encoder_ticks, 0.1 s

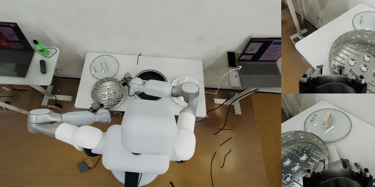R joints 14 75 -71 88 103 -27 35, 531 172 161, 45 45 -77, 70 -71 0, 41. L joints 5 -16 79 -131 -102 -39 -81, 311 376 116, 45 45 -77, 71 -70 0, 40. Camera -18 -8 1359, 35 2 -94, 8 -100 1
2209,2901,1235,3047,3215,1740,2446,41,2107,1868,2949,555,886,1603,1123,40

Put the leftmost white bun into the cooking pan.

2233,2864,1251,3094,3236,1725,2458,41,2110,1869,2947,555,889,1603,1122,41
